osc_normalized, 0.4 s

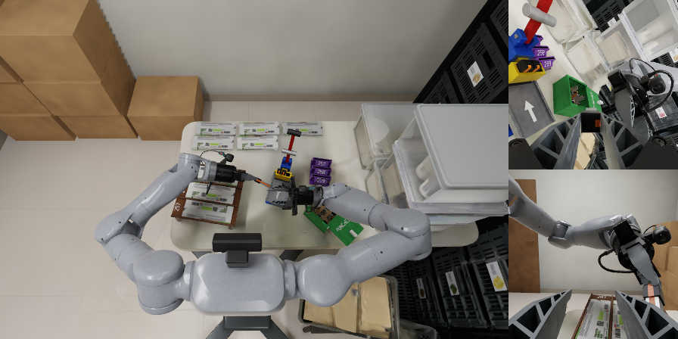R 310 -98 273, 1 100 7, 100 -1 0, 39. L 382 -43 261, -3 -95 -32, -54 -25 80, 18. Camera -91 -32 1212, 48 -1 -88, -1 -100 1

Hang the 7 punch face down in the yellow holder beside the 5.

[-0.008, 0.381, -0.312, -0.542, 0.145, -0.292, 0.04, 0.132, -0.286, -0.104, 0.314, -0.459, -0.364, 1.00]
